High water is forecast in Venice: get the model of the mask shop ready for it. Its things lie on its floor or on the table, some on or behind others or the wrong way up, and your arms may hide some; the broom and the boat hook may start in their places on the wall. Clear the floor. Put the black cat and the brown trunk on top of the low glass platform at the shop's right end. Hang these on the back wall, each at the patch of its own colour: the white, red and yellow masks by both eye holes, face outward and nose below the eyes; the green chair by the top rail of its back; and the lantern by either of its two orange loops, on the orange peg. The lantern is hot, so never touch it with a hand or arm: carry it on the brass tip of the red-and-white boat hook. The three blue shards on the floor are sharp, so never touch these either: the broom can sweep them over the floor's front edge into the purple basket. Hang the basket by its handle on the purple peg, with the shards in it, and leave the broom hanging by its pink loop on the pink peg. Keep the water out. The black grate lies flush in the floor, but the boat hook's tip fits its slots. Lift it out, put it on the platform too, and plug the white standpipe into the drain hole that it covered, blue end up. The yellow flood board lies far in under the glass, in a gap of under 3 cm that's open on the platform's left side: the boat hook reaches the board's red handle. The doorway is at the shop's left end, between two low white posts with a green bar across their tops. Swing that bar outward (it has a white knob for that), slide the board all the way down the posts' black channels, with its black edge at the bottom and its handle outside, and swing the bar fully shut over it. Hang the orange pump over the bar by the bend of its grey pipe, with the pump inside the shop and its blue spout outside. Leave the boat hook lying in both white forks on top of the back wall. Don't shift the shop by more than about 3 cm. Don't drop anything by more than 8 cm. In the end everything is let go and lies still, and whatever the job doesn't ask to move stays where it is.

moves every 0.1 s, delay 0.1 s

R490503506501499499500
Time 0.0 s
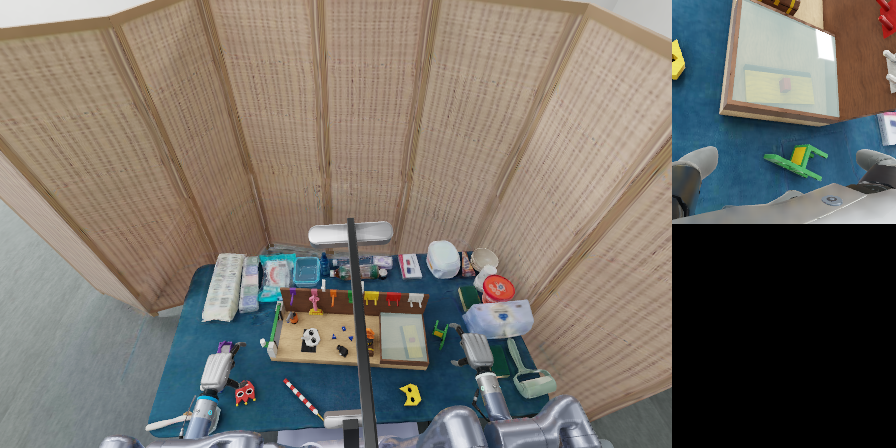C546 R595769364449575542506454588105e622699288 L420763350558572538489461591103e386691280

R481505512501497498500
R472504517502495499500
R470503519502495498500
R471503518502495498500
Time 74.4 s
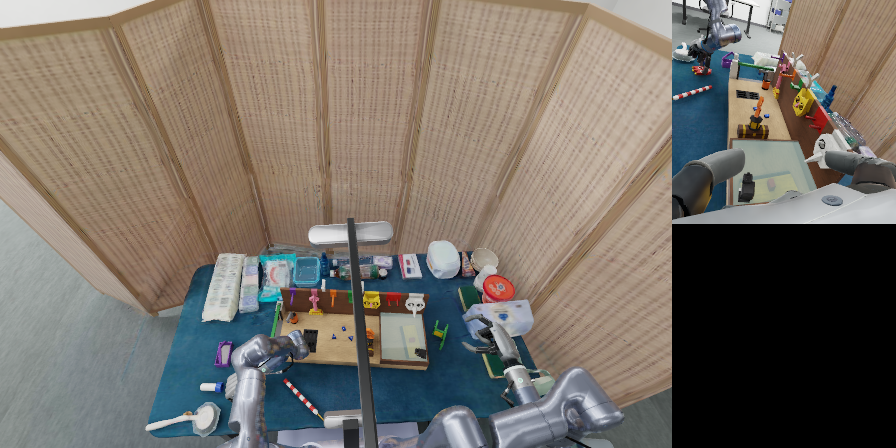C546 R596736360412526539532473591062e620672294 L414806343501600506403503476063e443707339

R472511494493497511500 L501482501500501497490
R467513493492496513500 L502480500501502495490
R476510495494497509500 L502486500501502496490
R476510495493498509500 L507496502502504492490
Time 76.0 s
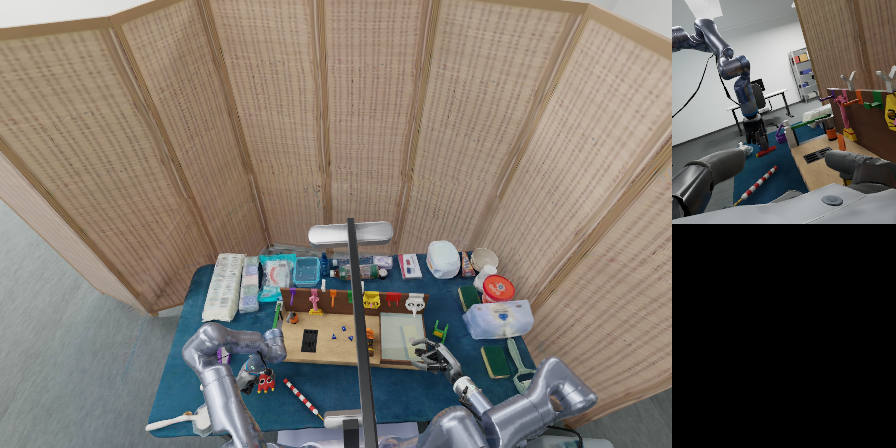C546 R557753351405487527521532592062e619683304 L433795349551585512414551504063e420681334

R472512498491499512505 L526483503502506486490
R476510497493498509500 L521487503501505489490
R478510498493499508505 L520486503501503490490
R474511499491499511505 L527481501501504487490
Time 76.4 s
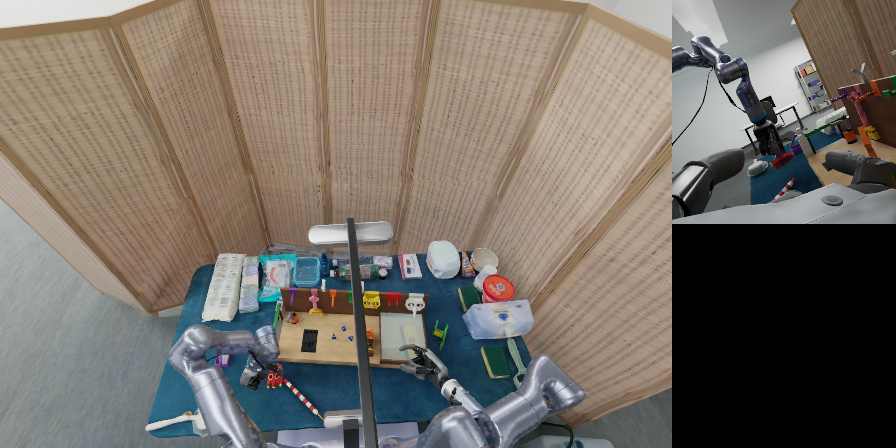C546 R548757350406479527516543589063e618688307 L440790351563577511422562511063e416676331

R475510498492498510500 L523483503502503489490
R477510499493499508505 L523483502502503489490
R474511499492499510505e495518506 L527480501501504487490
R473511498492498510500 L526480502501503488490
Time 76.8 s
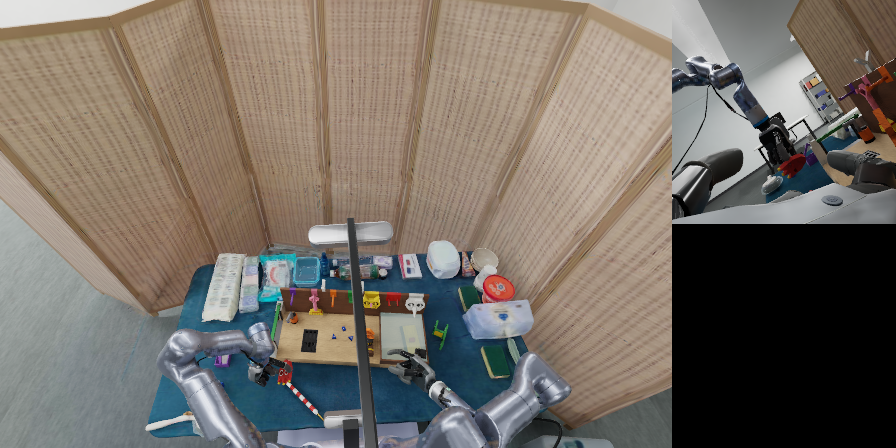C546 R538762349410469530508557582066e616695311 L451782351577564507436575517063e411672326

R472512499492498510506 L525480503502502489490
R468513500490499511505 L527479501502503489490
R474510499492499508500 L522483501501502492490
R474510499493498509506 L516488501501501494490
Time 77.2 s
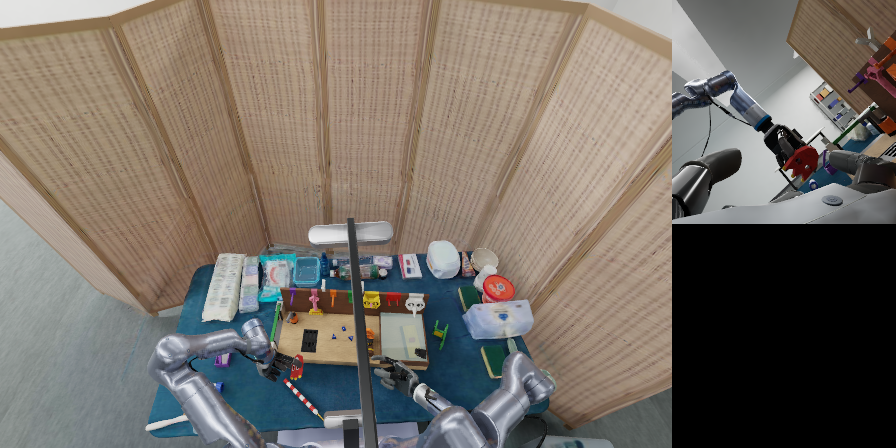C546 R526767348414460533497568574068e612703315 L462774353586551505449583522063e408669323

R470512500491498510506 L515489501501501495490
R472511499492498508500 L513491500500501496490
R472510500492498509505 L507495500
R468511501491497510505 L502498500
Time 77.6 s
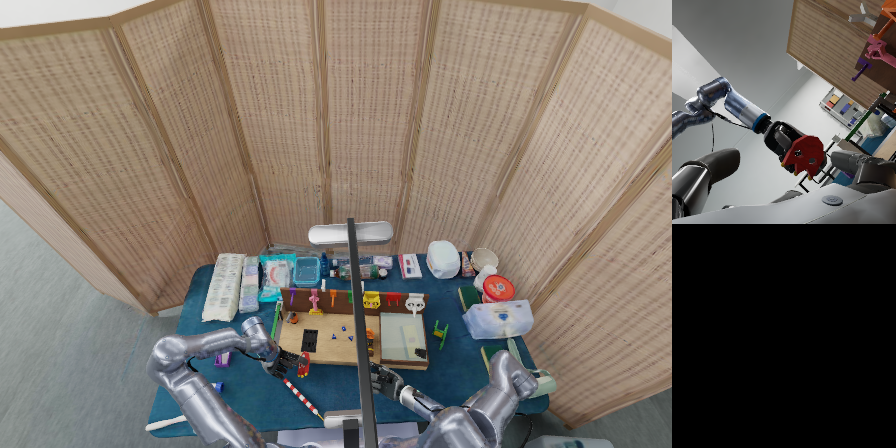C546 R516771347419454537487575564071e607710318 L467770353589546504455586523063e408668322

R470509499493497508500
R470509500492497508500
R467510501490497509500
R468507500492496508500
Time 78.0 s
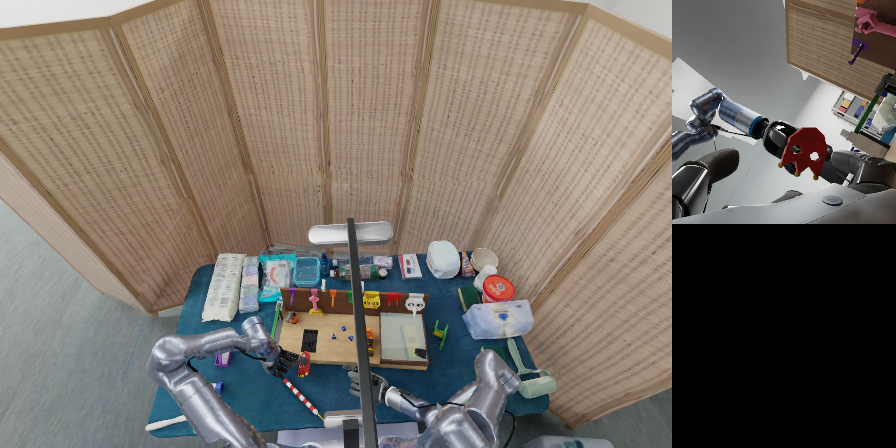C546 R503775347424450541475581553072e600716322 L467770353589546504455586524063e408668322

R468506500492495507500
R467505501491495507500
R468503501492495506500
R482502500496497503500
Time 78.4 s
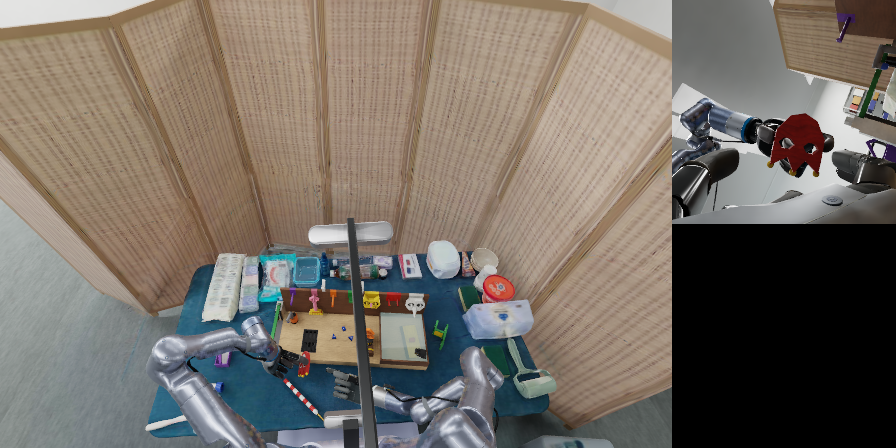C546 R491778347427448545464584540072e593720325 L467770353589545505455586523063e408668322

R485500500497497502500e495504501
R484499501495497503500
R483498501495497503500
R486499500496497502500
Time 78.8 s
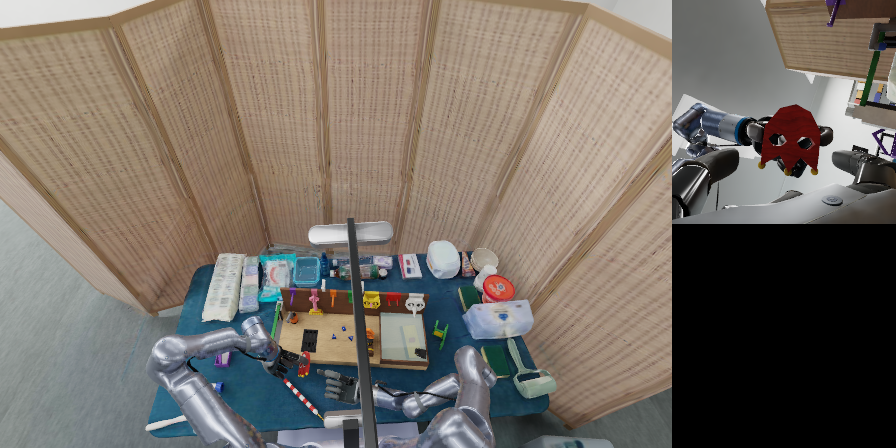C546 R484778347427448545459585532072e590722327 L467770353589545505455586523063e408668322

R489499500497498502500
R491498500498498501500
R492498500498498501500
R493497500498498501500
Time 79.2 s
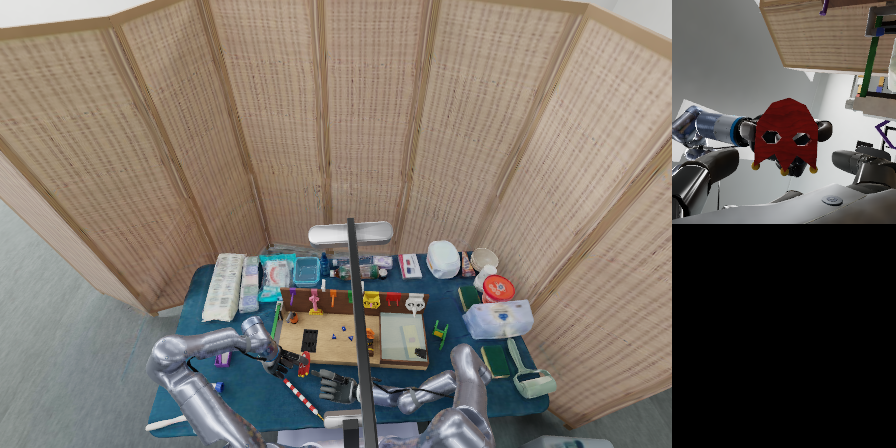C546 R480777347427449546457586527072e588722328 L467770353589545505455586523063e408668322

R493498500498498501500
R493497500498498501500
R495498500
R497499500
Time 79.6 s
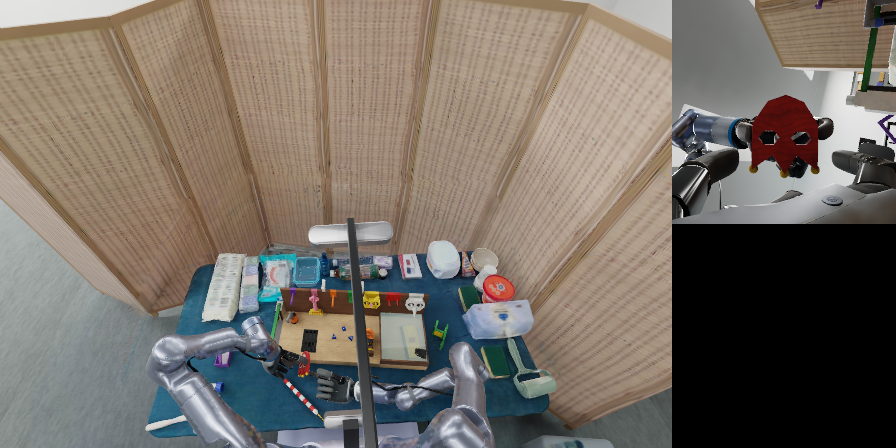C546 R477776347427450546455586523072e587721329 L467770353589545505455586523063e408668322

hold
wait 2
R494498501498501501500
R490496501497501501500
R489495500
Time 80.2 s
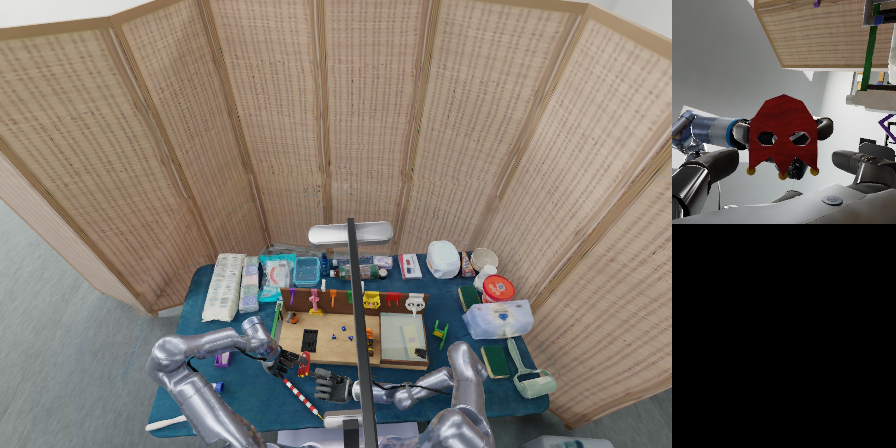C546 R476776347427450547455586522072e585721330 L467770353589545505455586523063e408668322

R491496500498501501500
R494497500
R494497500
R494497501
